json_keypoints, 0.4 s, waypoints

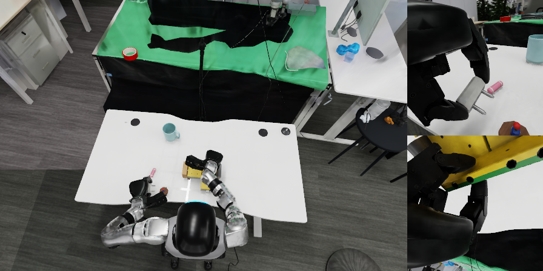R 385 -25 86, 0 21 -98, 100 -3 -1, 14, tips -8 75 129, -7 99 128, -48 45 63. L 235 253 90, 28 -9 -96, -96 -1 -28, 45, tips 4 -62 133, 4 -113 132, -40 -46 63. Camera -133 -16 1255, 51 1 -86, 5 -100 2
{"right": {"points": [385.8, -50.3, 203.5, 368.2, -24.9, 86.3, 402.4, -25.9, 85.9], "thumb": [-8.4, 74.8, 128.9], "index": [-6.7, 98.5, 127.6], "middle": [-47.7, 45.4, 62.5]}, "left": {"points": [201.6, 263.5, 204.8, 203.8, 252.4, 81.0, 266.1, 253.3, 99.0], "thumb": [4.2, -61.7, 132.5], "index": [3.6, -112.8, 132.0], "middle": [-40.0, -46.1, 63.0]}}

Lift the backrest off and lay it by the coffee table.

{"right": {"points": [386.1, -50.4, 203.3, 375.5, -25.2, 86.1, 395.5, -25.8, 85.8]}, "left": {"points": [208.9, 327.3, 171.2, 217.5, 294.4, 55.7, 236.7, 299.7, 57.3], "index": [3.5, -113.0, 132.0]}}
